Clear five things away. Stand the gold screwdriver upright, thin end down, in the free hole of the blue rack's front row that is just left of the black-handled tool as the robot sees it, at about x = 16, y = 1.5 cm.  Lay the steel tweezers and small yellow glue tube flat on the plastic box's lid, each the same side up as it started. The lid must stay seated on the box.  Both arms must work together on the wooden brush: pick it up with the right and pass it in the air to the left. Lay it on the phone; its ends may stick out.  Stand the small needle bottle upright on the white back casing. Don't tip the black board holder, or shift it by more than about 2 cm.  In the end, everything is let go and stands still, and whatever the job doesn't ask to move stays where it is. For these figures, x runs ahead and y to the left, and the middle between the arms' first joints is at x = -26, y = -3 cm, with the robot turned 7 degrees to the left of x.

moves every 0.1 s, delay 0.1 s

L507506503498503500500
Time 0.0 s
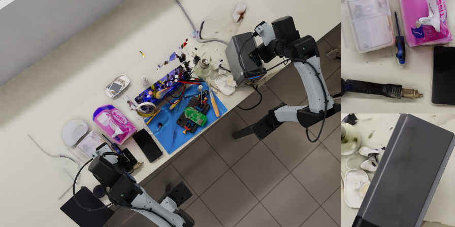C580 R587772363473590533578500563098 L447772255473590534579501561098

L514512507497506499500
L529524513493512498487
L540530519492516499487
L548535522490520500482
L551538523490521500488
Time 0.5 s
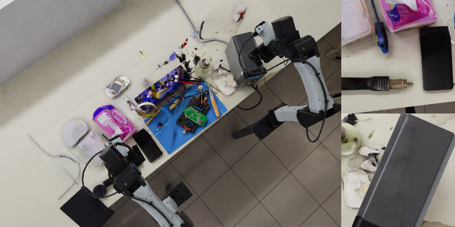C580 R587772363473590533578500563098 L458782261483595528588502547083

L552541523489521500483
L552542523489520499488
L551544524488520499483
L551547526487520498489
L552547526486521498484
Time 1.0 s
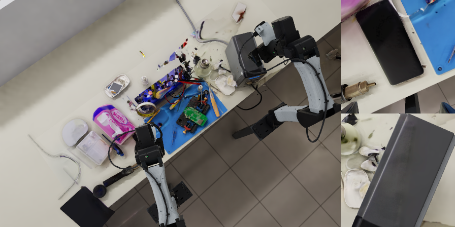C580 R587772363473590533578500563098 L482801271494599515599504513055

L552546525487521498489
L545545521489518498488
L539544517491515498493
L525539510494509498495
L514536505497505498500
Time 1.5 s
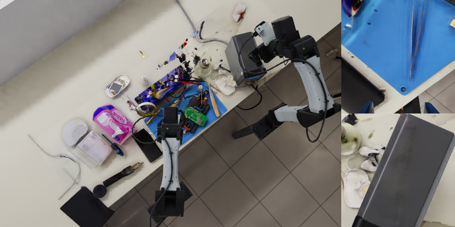C580 R587772363473590533578500563098 L500820280498600498599502486035

L507527500499502498500
L505520499
L505511499
L505506500
L505503501
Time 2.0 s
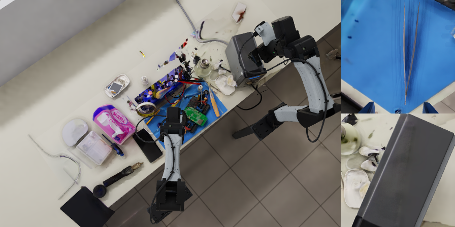C580 R587772363473590533578500563098 L501829280498600497599502484034

L505503501
L505503501
L505502500
L504501500
L502501501
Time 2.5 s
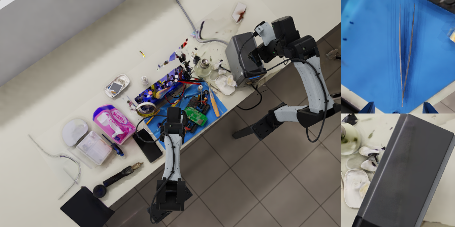C580 R587772363473590533578500563098 L502830280499600497599501484034

hold
hold
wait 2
L501510500500501501500
L502520501500502500500
L502528499
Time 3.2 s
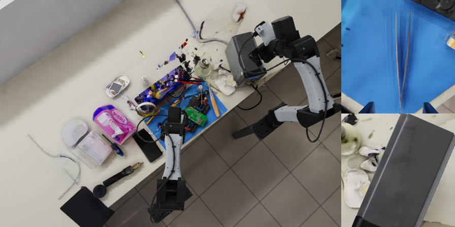C580 R587772363473590533578500563098 L503832281499600498598500483034

L501529497
L501523497
L501517497
L500509499
L500503499
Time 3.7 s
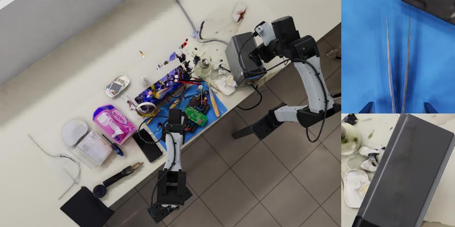C580 R587772363473590533578500563098 L503842281499600497598500481034

hold
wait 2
L500500500500501500495
L500500500500501500495
L500500500500500501492
L500500500500500501492
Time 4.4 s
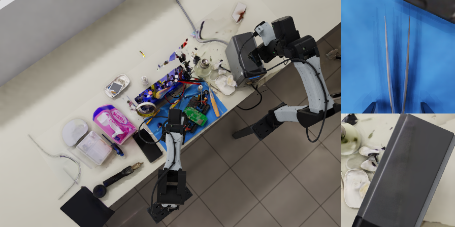C580 R587772363473590533578500563098 L504842281499600497598500481028

L500500500500500500492
L499500500500500500492
L499500500500499500492
L499500500500500500493
L499500500500500500494
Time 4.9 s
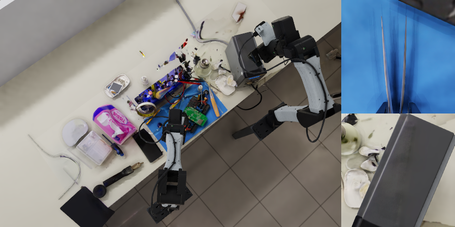C580 R587772363473590533578500563098 L504842281499600497598500480013

L499500500500500500495
L499500500500500500495
L499500500500500500496
hold
hold
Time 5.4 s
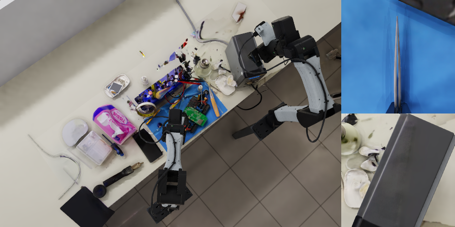C580 R587772363473590533578500563098 L504842281499600497598500480003

hold
L500492500500500500506
L500485500
L500476502
L500467506
L501467512505500500500
L501469513507500500500
L501477511506500500500
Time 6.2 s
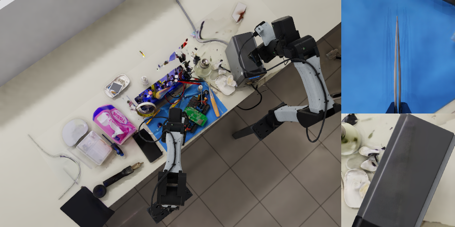C580 R587772363473590533578500563098 L504838279499600492598499480003

L500482509506499500500
L500484509505499500500
L500484508505499500500
L500484508505499500500
L500484508505499500500
L500487508505499500500
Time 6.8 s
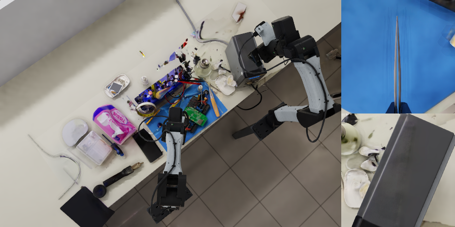C580 R587772363473590533578500563098 L504835280499600494598500480003

L500492504503499500500
L500498501
hold
hold
L491499493500496500500
L483497486500493500500
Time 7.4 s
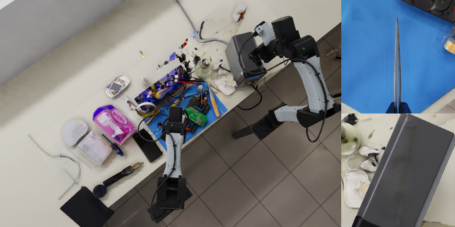C580 R587772363473590533578500563098 L504832281499600497598500480003

L465496469500487500500
L451498452498481500500
L442499442497478500500
L441499441497477500500
L440500440497479499500
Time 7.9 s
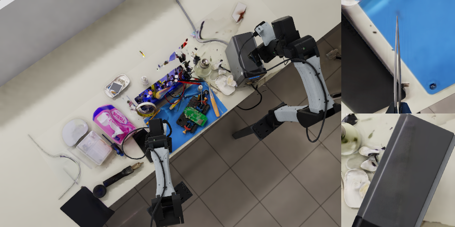C580 R587772363473590533578500563098 L486828268499600500600501507003

L441500439497480499500
L443500444497482499500
L444501450497484498500
L444501463497485498500
L442499475498486498500
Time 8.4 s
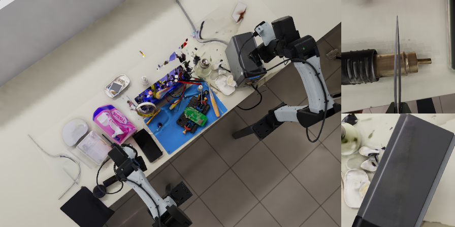C580 R587772363473590533578500563098 L459824246499600499590501544003

L440499493498487498500
L440501505498487497500
L441502524498488497500
L441504536498487497500
L444505543499486498500
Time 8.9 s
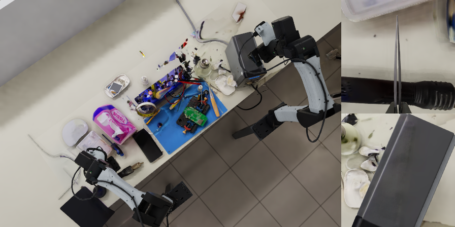C580 R587772363473590533578500563098 L432821248500600499579501561003

L447507545499485498500
L460516540499488498500
L469526533499490498500
L486535518498494496500
L496540508497496496500
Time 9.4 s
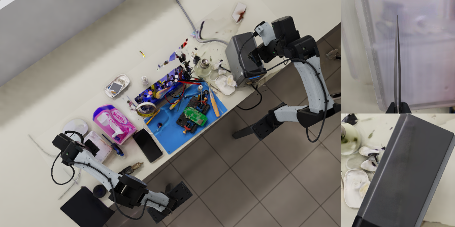C580 R587772363473590533578500563098 L412822263499600499568501573003

L501535503498498497500
L505532501497499496500
L508529499497500495500
L507526500497501495500
L508524500497501495500
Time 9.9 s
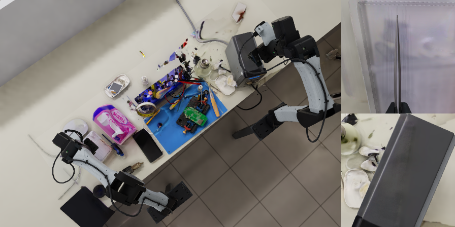C580 R587772363473590533578500563098 L410828265498600500566501575003

L507523500497501495500
L507523500497501495500
L507523500497501495500
L507523499497501495524
L507519499497501496524
L504510500498500498513
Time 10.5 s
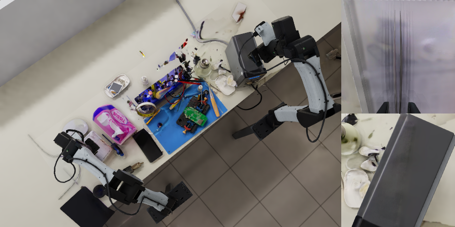C580 R587772363473590533578500563098 L411832265502600498566500575020

L501503501
hold
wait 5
L500491500
L500482500
L510469494504504501500
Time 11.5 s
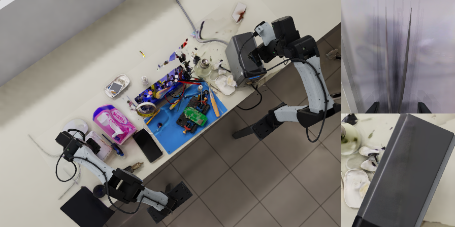C580 R587772363473590533578500563098 L412833265503600497566500575026

L518457489507508504500
L539451478512514506500
L551447473518519508500
L559456483521524509500
L560469494522526508500
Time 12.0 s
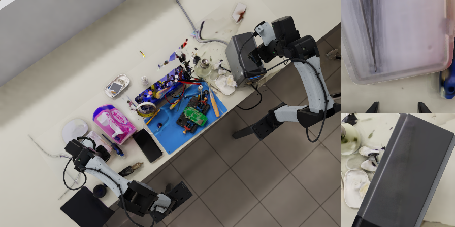C580 R587772363473590533578500563098 L427822257501600505575496566026

L562483512522528507500
L564491524522529506500
L566496539523530506500
L566498545523529505500
L567502550522529505505
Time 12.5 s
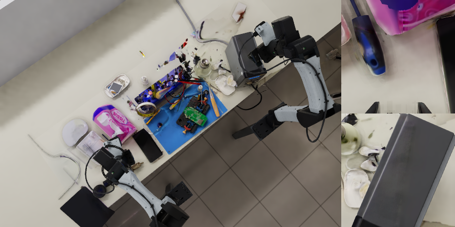C580 R587772363473590533578500563098 L451819264496595532593492536026

L567504551522528504505
L567506550521526503500
L567506547520525502500
L566506546519524502500
L564508545518524502500
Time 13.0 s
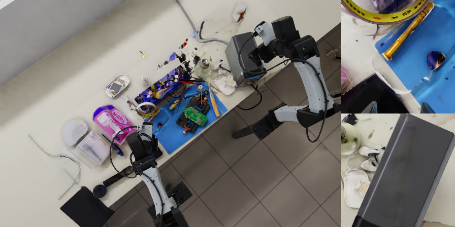C580 R587772363473590533578500563098 L478824288505580560600498493031

L557514541514520502500
L551519536510518501500
L534520529505511500500
L521521525502506500500
L510514519
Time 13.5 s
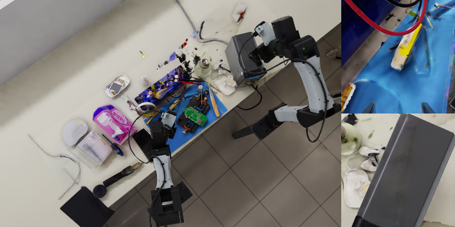C580 R587772363473590533578500563098 L498832305520568570594505468031

L505504518
L500493515504499501500
L499488514504499501500
L498487511504500501500
L498487511504500501500
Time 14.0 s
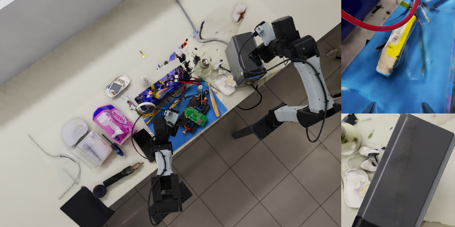C580 R587772363473590533578500563098 L501838307521569569594504467031

L499487510504500501500
L499487510504500501500
L499490507503500500500
L500493504
L500495502
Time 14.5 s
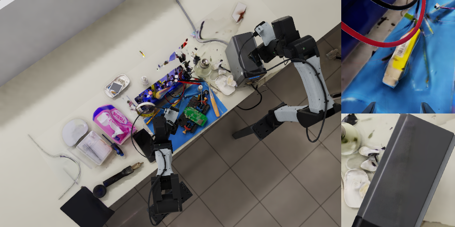C580 R587772363473590533578500563098 L500836310521568571594506467031

L500496501
L500497501
L500497500
L500497500
L500498500
L500498500
L500498500
L500498500
L500498500
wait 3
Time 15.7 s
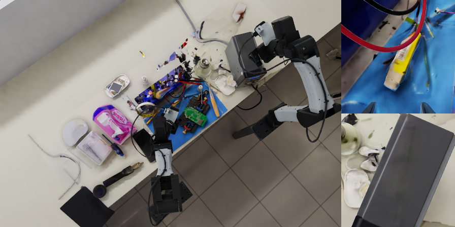C580 R587772363473590533578500563098 L500835310521567571594506467031

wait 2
L502506507500501500506
L504512514500502500506
L505517519
L507526517497502500500
L508526513497501500500
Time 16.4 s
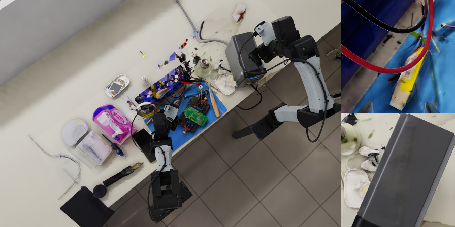C580 R587772363473590533578500563098 L501835315522565573594507466036

L507523511
L504518506
L502515502497500501500
L501512501497500501500
L501512500497500501500
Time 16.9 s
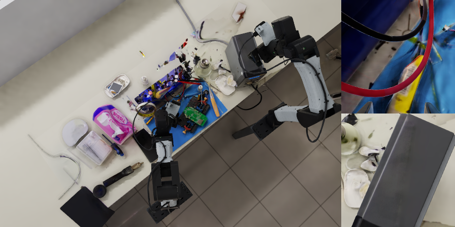C580 R587772363473590533578500563098 L503839319523565572593506465036

L501513499497500501500
L501514498497500501500
L501511498497500501500
L500506499
L499503500
